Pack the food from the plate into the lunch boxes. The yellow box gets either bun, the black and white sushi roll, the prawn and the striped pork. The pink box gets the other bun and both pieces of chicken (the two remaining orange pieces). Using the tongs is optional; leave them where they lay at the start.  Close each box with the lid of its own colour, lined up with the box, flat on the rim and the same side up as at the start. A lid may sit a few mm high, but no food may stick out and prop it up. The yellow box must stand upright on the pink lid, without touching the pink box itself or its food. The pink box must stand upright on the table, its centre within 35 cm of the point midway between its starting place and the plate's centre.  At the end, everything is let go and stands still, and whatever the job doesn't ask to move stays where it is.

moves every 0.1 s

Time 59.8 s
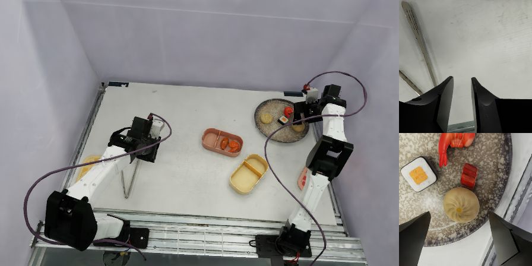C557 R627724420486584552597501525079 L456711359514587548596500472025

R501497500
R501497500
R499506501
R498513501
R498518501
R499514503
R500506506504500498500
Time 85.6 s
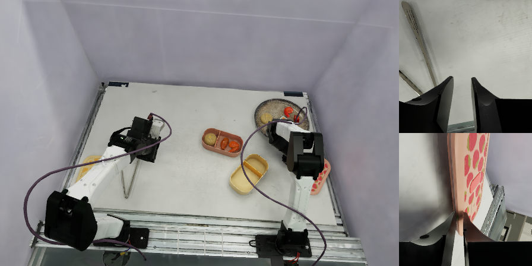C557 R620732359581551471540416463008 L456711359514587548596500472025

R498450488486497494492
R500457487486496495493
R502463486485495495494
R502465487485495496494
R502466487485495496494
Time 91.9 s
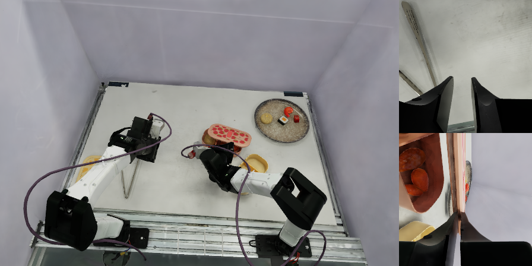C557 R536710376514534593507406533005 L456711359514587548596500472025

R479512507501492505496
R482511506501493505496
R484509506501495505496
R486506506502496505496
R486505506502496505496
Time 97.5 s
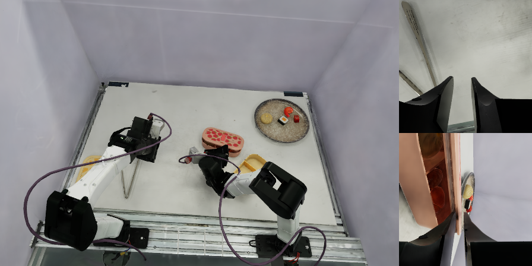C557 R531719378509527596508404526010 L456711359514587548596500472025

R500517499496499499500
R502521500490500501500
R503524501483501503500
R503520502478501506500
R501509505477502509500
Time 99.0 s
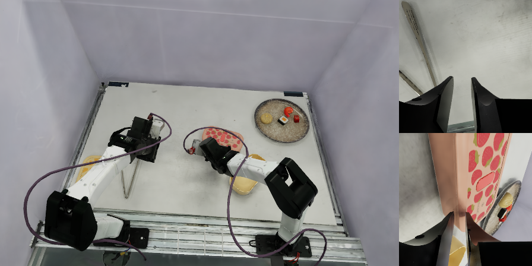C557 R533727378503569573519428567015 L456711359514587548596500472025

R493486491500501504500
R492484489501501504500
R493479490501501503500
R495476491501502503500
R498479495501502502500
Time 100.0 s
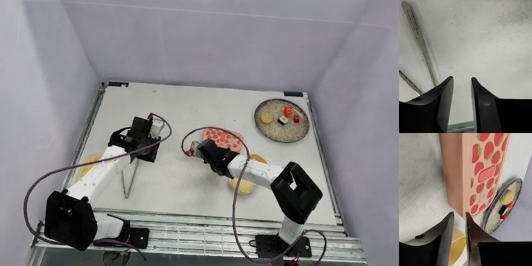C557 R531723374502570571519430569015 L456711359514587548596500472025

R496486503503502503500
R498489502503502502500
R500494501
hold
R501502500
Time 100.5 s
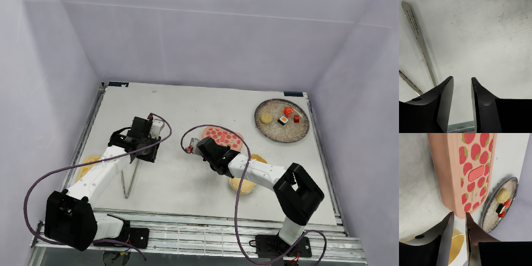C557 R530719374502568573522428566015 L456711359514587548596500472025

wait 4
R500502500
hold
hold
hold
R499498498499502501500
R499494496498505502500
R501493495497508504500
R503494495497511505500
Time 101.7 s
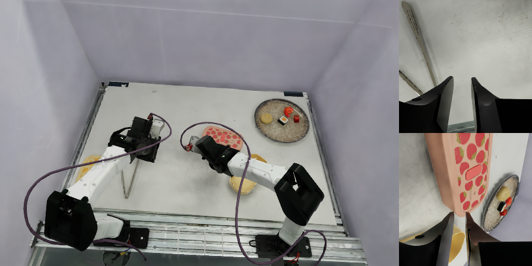C557 R529717374503568573527429565015 L456711359514587548596500472025

R507499494496513504500
R509501493495514504500
R512503493494518506500
R516506493493522508500
R519510492493526509500
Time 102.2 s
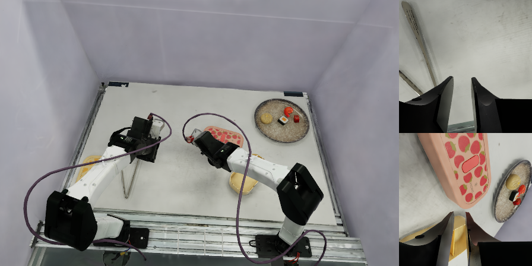C557 R530714372507571570545435561015 L456711359514587548596500472025

R521512491493528509500
R523513491493529509500
R523512491493530510500
R522511491494530510500
R522511491494530510500
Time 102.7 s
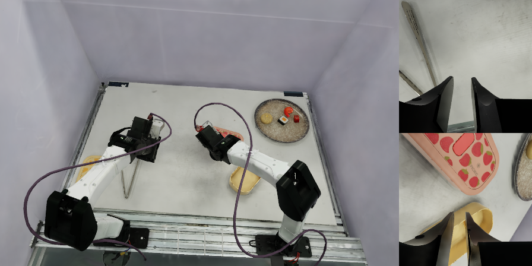C557 R535714371518576562572447545015 L456711359514587548596500472025

R520512490494530510518
R520513489494530510518
R519513489494529510513
R518512488494529511500
R516512488494529511500
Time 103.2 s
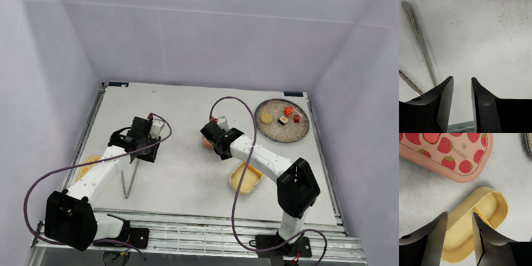C557 R540715369527580554589458518033 L456711359514587548596500472025

R515512488493529512500
R515512488493529512500
R515512487493529512500
R515512486493528513500
R514511486493528513500
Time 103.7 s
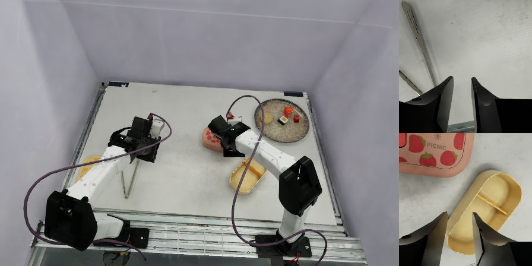C557 R545716367530585543595473487033 L456711359514587548596500472025

R513510486494528514500
R513508485494528514500
R512507485495528514500
R512506484496527514500
R511505484496520511500
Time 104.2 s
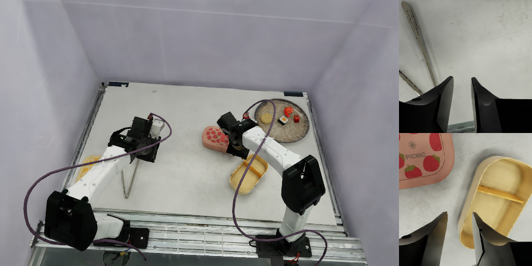C557 R548717367528590534590489458033 L456711359514587548596500472025

R511506483496520511500
R510508484497521512500
R509509485496517510500
R507509487497515509500
R504508490498513509500
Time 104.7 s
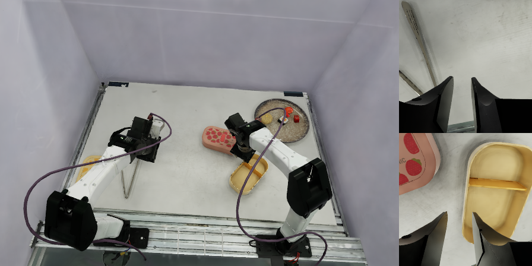C557 R550719364525592529580498440033 L456711359514587548596500472025

R503507491498510507500
R503506492497507505500
R503504493497504503500
R503504493497502502500
R503504493497501502500
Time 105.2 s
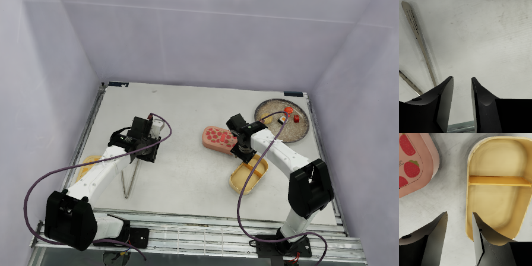C557 R550719364523593529576501435033 L456711359514587548596500472025

R504504493497501502500
R504504493497501501500
R503502494
R501501497
R501501497
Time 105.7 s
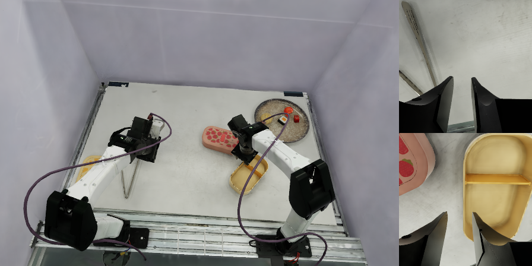C557 R551720362522594526576501435033 L456711359514587548596500472025

R501501498
R501500498
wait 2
R503505500500501500500
R506510501500502500500
R506520501
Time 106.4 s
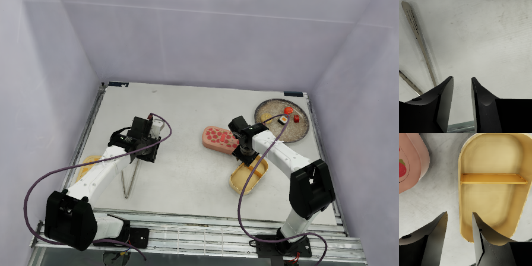C557 R552722361523594524575499434033 L456711359514587548596500472025

R503526503
R499527505
R497526506
R496523507
R497521507
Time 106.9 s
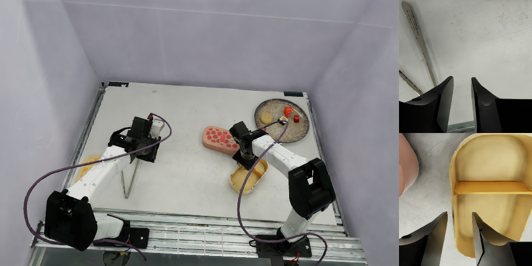C557 R553729361522594525575500433033 L456711359514587548596500472025

R497517506
R498515504
R499512503
R499511502
R499510501
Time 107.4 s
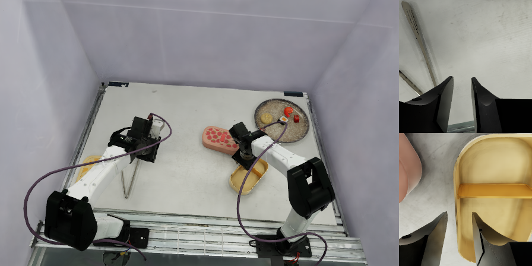C557 R553730362522594527575502433033 L456711359514587548596500472025

R499510501
R500509501498500499466
R499507501499500499466
R499506501499500500479
R499507501
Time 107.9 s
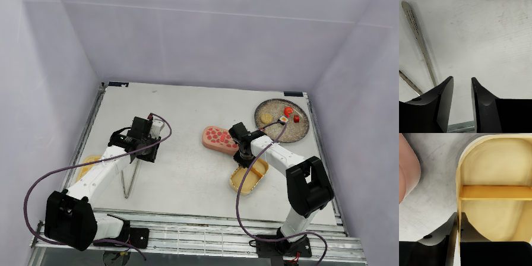C557 R553731362522594526575501433004 L456711359514587548596500472025

R499507501
R499506501
R499498501
R499490501
R499482501
R499474501
R499477502
R499482501
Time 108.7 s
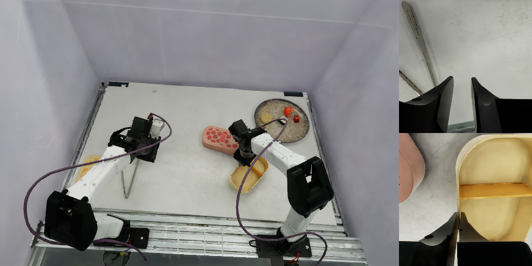C557 R552728362522594525575500433003 L456711359514587548596500472025

R500486501
R501487500
R500487501
R500487502
R500488502
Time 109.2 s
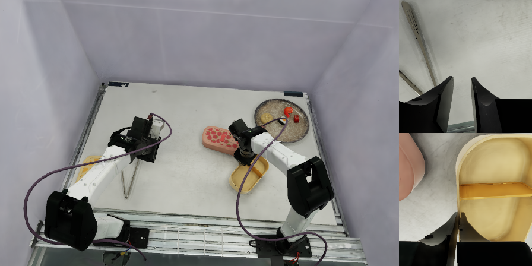C557 R552726362522594524575500433003 L456711359514587548596500472025

R500490502
R501493501
R501494500
R500495501
R500497501
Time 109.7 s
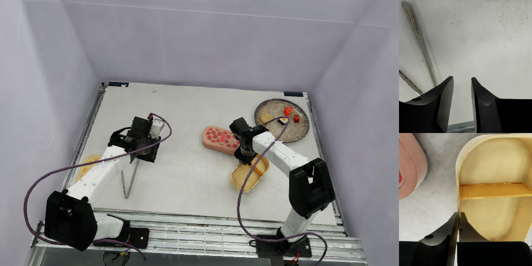C557 R552724362522594525574501433003 L456711359514587548596500472025

hold
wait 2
R502495497499496499498
R504489494497492499498
R505478490495485498498
R505470488493478499498
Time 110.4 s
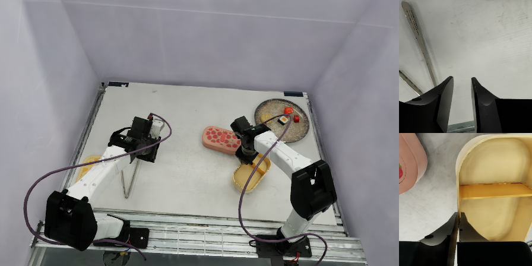C557 R553721361521594525578499438003 L456711359514587548596500472025

R502468490493472499498
R500471491492469499498
R497476494493468498498
R494480497494467498498
R493485498495470499498
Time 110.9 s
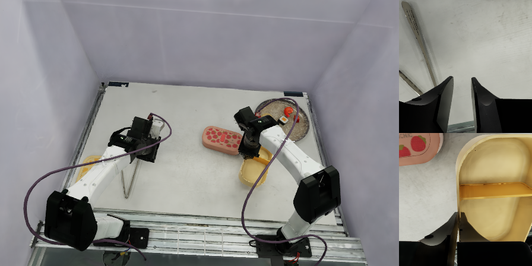C557 R552708361513595528594498465003 L456711359514587548596500472025

R492490500496474499498
R491495500496477499498
R490496502497479499498
R486496506498476499498
R483496511499472499498
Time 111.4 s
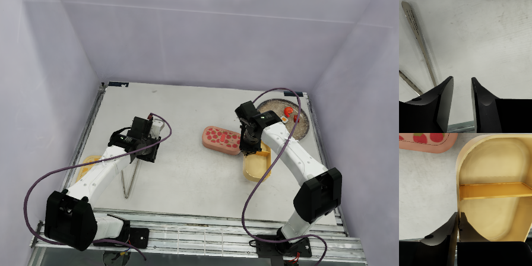C557 R551702363506595530599497489003 L456711359514587548596500472025

R479497515500469499498
R476499516501467498498
R473500518502466498498
R471501519503465498498
R469502522504465499498
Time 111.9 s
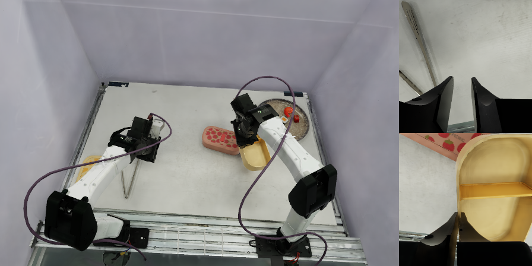C557 R545698368497594534597496522003 L456711359514587548596500472025

R468503524505465499498
R466504527506466499498
R464505528507466499498
R463507528508466499498
R462508528508465499498
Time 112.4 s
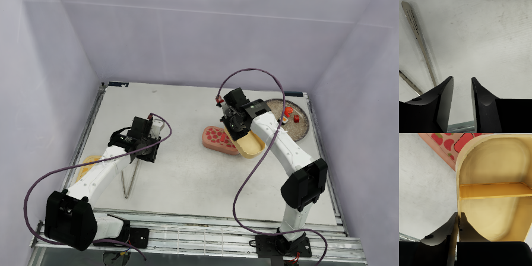C557 R537697375487592536584491554003 L456711359514587548596500472025

R462510527508465499498
R461511527509465499498
R462515525508465499498
R462518523507465499498
R466525518504465499498
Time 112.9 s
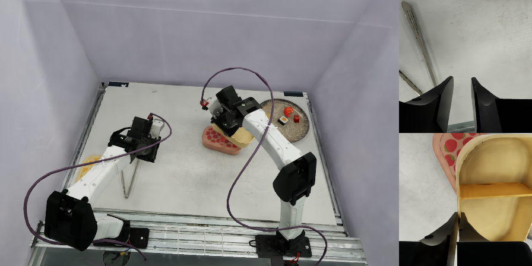C557 R529700382478591535559484579003 L456711359514587548596500472025

R470532512502465499498
R481535503498470498498
R489535497496476499498
R495536492494482498498
R497534492493486499498
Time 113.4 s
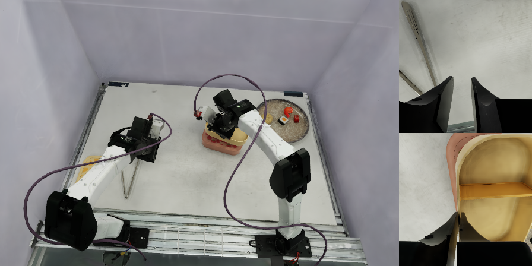C557 R527707381473593525535486592003 L456711359514587548596500472025

R495530495495490500498
R495528498496492501498
R496529498496495501498
R495528500497496501498
R493526503498496502498
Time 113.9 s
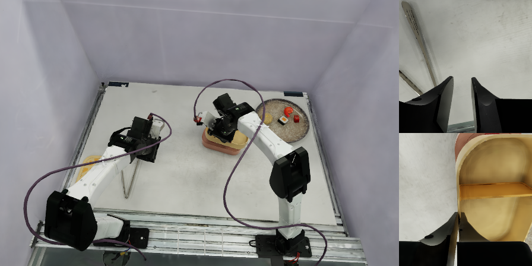C557 R528712379473594520531488594003 L456711359514587548596500472025

R492524503499496502498
R492524503499497502498
R492525503499497502498
R492523503499497502498
R492521503499497502498
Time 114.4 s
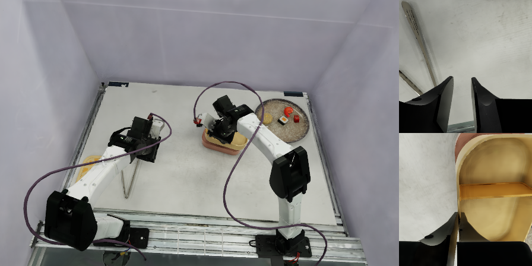C557 R528714380473594520530488595003 L456711359514587548596500472025

R492519502499497502498
R493518502498497502498
R493519501498497502498
R494516501498497501498
R496512500
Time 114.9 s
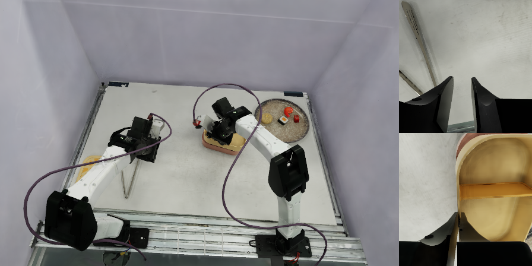C557 R527718380472594519529489595003 L456711359514587548596500472025

R497505501
R498502499
R499502499
R499502499
R499502499
R499502499
R499502499
R499502499
R499502499
R499502499
R499502499
R499502500499500501524
R500502500499500501524
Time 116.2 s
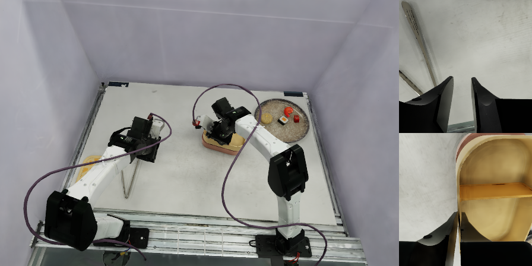C557 R526719381471594518528490596014 L456711359514587548596500472025

R500501499500500500521
R503497499
R503492500
R503491501
R503491501
R503486501
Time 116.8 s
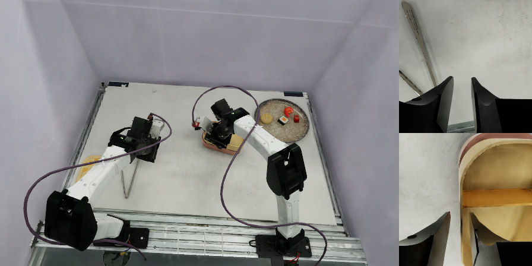C557 R525721380470594517527492596026 L456711359514587548596500472025

R503480501
R503465500
R502451501
R505442502506508503500
R511444498508515505500
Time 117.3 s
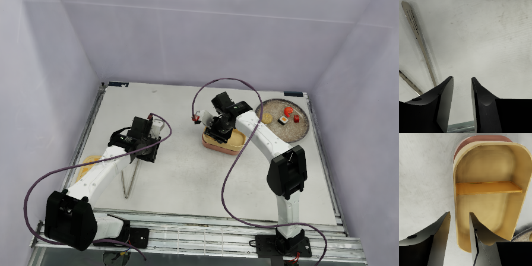C557 R525710382469593521529488595026 L456711359514587548596500472025

R525455495509522505538
R534462497510527505538
R542474506511529505526
R544481515513531505500
R544488522514531505500
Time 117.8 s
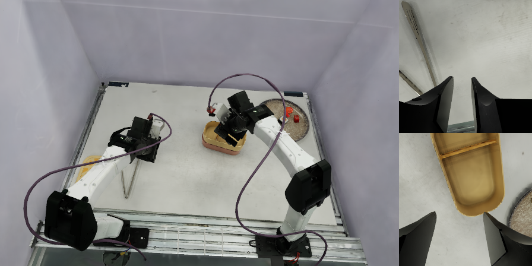C557 R538699379473589538554481582064 L456711359514587548596500472025

R543490526516531504500
R542491530517530504500
R542491532517531503500
R542492534517531503500
R543493535516532502500
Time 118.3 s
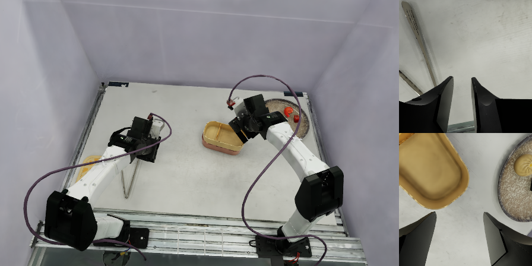C557 R554700386489582556577472557064 L456711359514587548596500472025

R543495535515532502500
R543495536515532502500
R543499536513532502500
R543505536511532502500
R543512536509532502500
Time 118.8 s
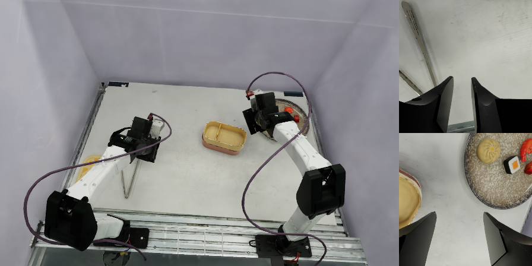C557 R570701396509575566592468524064 L456711359514587548596500472025

R542513537508533503500
R541507539510533504500
R541501542511533505500
R541500541512533505500
R541503540511533506500
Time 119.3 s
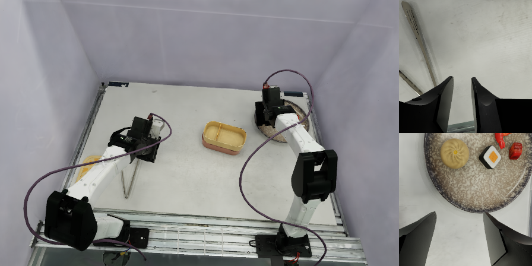C557 R584707407528573563595471490064 L456711359514587548596500472025

R541508536510532506500
R540511534508532507500
R540514531507532508500
R540515530507532509500
R539518526507530509500
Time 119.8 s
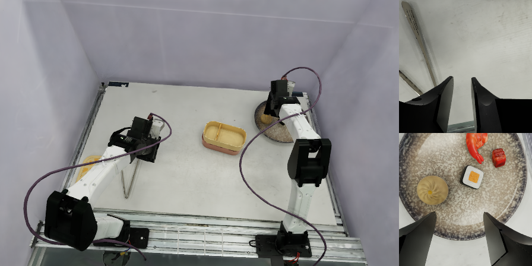C557 R597712420541571557589483457064 L456711359514587548596500472025

R536519521506528508500
R530516515505523507500
R524514512505520505500
R520512509505518504500
R518511509505516503500
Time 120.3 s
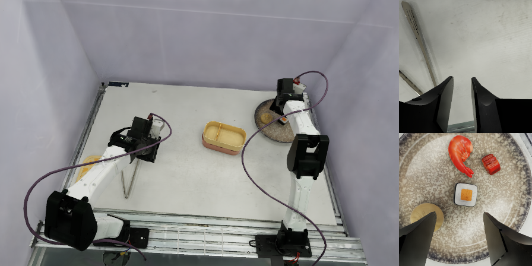C557 R606718426546573551578494438064 L456711359514587548596500472025

R517511508504514502500
R517510507503513502500
R516508506503512501500
R515506505503510500500
R513507504502510500500
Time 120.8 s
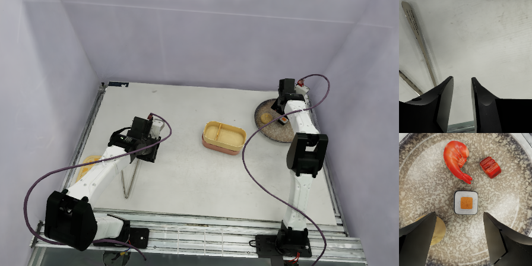C557 R608721427547573549573499432064 L456711359514587548596500472025

R513509504502510500500
R512510504502510500500
R512509501501508499500
R511505501501507498500
R511503501501506498500
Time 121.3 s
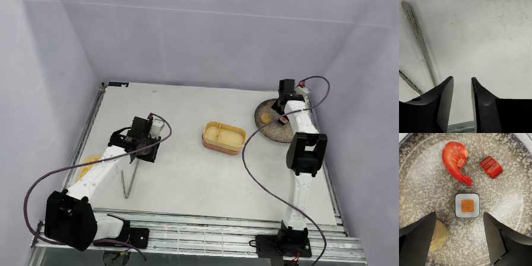C557 R609722428547574548570502429064 L456711359514587548596500472025

R511503501501506497500
R511503501501506497500
R510503501501505498500
R507501501501503498500
R504499501
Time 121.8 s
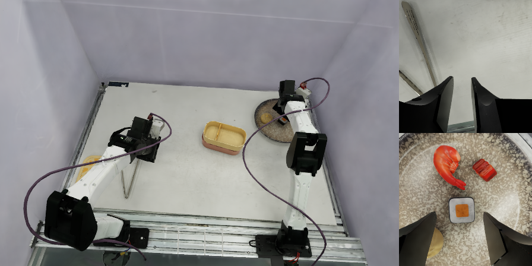C557 R611724428551573546567500425064 L456711359514587548596500472025

R501497502
R499497502
R498497503
R498497503
R498498502
R498498502
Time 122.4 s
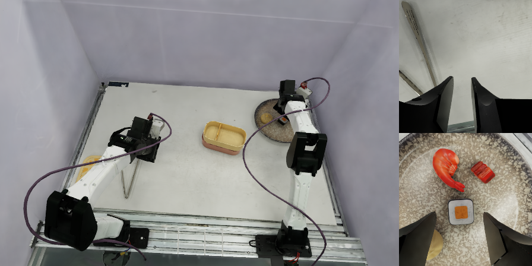C557 R612723428552572546566500425064 L456711359514587548596500472025

R498499501
R498499500
R498499500
hold
R500505499499495501500
R501510499499490500500
R501517498499490501500
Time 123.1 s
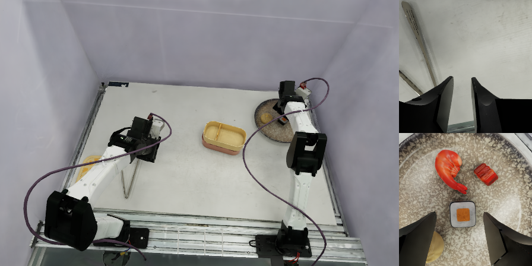C557 R612726428551572547568500427064 L456711359514587548596500472025

R500517496499492501500
R500503501502494501500
R500496504504496501500
R499496503503497501500
R499499500502497501500
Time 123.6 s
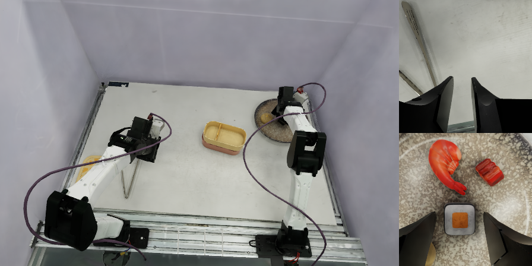C557 R612732429549572549571499429064 L456711359514587548596500472025

R499502498501497501500
R499503497500497502500
R499502497500497502500
R499501498
R499501497
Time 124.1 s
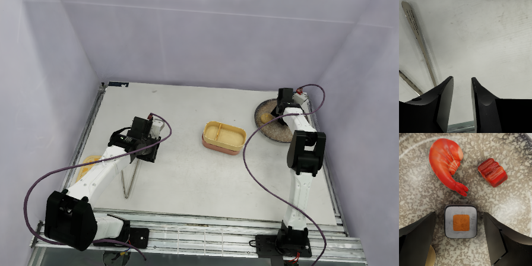C557 R612734429549571550571500430064 L456711359514587548596500472025

R499501496
R500499496
R500499496
R499499496
R500498496
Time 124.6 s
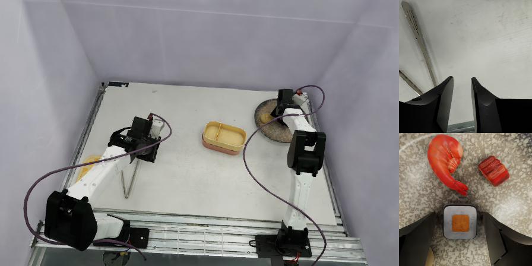C557 R612735429548572550572500431063 L456711359514587548596500472025

R500496498
R500496498
R500496499
R499496499
R499496500
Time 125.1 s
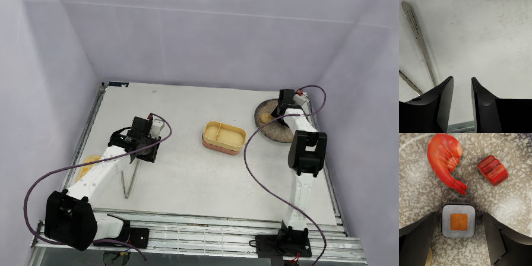C557 R612734428547572551573501432063 L456711359514587548596500472025

R500497500
hold
hold
hold
R500500499500501499468
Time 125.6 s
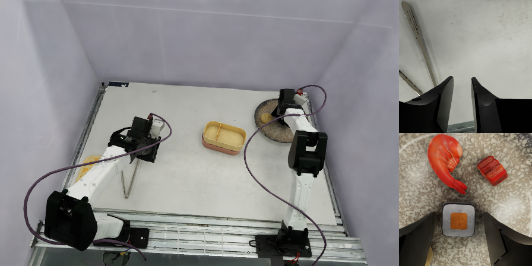C557 R612734428547572551573501432059 L456711359514587548596500472025

R500499500500501499468
R500499500500501499477
R500499500500501499491
R500499500500501499491
R501499500500501499491
R501493500
R502487500
